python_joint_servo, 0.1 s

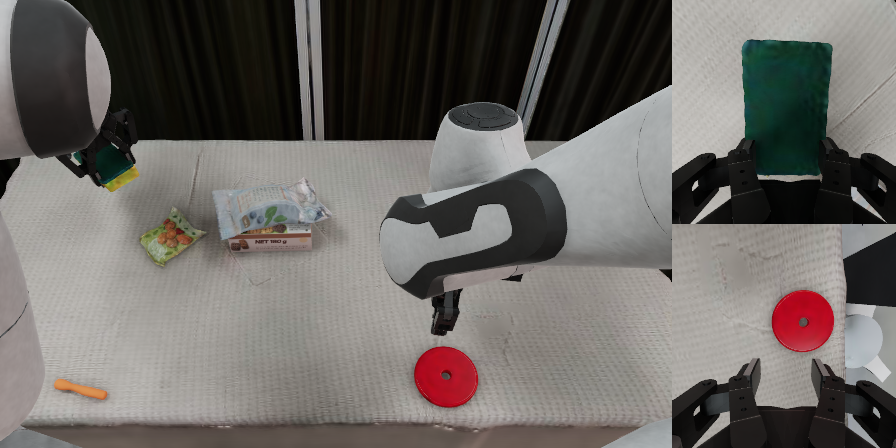R joints 26 -18 -11 -164 -3 142 68, 314 -157 132, -9 0 -100, -99 9 9, 46. L joints -15 20 30 -119 -21 134 -63, 567 376 139, 1 -9 -100, 73 -68 7, 47. Camera -112 -25 837, 63 2 -77, 3 -100 0
right.servo_j([0.449, -0.306, -0.191, -2.868, -0.052, 2.474, 1.191])
right.gripper.move(0.046)
left.servo_j([-0.256, 0.355, 0.519, -2.076, -0.373, 2.338, -1.098])
left.gripper.move(0.047)

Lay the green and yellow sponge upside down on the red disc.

right.servo_j([0.536, -0.309, -0.329, -2.856, 0.157, 2.492, 0.906])
left.servo_j([-0.226, 0.264, 0.481, -2.162, -0.507, 2.273, -0.996])
left.gripper.move(0.007)
